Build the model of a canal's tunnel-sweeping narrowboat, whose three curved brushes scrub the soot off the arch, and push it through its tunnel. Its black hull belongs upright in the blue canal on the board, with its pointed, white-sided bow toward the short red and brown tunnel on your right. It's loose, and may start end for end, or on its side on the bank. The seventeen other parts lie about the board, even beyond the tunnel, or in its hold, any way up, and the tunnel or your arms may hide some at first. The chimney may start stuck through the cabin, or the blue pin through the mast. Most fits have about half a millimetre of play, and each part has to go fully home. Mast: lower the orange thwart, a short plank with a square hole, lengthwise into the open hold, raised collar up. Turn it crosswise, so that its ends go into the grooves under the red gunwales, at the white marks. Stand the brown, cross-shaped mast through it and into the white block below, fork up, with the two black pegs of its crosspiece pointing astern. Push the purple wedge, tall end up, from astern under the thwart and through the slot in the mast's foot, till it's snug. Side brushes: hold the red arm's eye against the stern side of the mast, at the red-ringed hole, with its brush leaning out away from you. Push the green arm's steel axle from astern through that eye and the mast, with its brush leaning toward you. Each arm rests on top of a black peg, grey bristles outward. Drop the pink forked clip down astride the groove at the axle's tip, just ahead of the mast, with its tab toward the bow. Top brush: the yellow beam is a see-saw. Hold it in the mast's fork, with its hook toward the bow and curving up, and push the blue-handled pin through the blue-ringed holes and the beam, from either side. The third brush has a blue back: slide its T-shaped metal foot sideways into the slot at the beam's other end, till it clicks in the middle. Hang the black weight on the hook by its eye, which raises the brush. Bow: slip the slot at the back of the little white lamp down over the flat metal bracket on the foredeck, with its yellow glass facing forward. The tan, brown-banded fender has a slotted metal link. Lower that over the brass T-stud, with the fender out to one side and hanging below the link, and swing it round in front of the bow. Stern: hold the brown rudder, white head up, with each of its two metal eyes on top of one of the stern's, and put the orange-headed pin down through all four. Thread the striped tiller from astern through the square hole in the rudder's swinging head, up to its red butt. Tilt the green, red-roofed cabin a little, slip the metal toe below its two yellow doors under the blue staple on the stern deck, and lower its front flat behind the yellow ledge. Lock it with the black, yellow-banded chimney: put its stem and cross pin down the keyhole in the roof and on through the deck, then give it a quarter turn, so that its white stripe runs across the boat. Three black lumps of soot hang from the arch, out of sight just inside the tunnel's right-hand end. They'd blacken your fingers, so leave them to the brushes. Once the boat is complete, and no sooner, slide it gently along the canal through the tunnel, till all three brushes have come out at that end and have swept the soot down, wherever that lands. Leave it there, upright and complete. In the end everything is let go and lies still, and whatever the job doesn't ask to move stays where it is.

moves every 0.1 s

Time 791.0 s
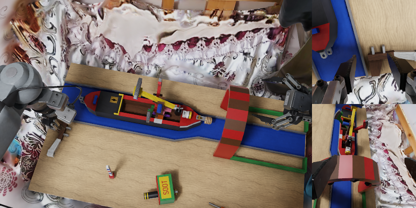C566 R566713348431557544527463589090e656663233 L435770354507599508465510407044e390694266

L493517497496495506500
L496517497496496505500e505491511
L496514497496497504500e503488510
L494511498497498504500
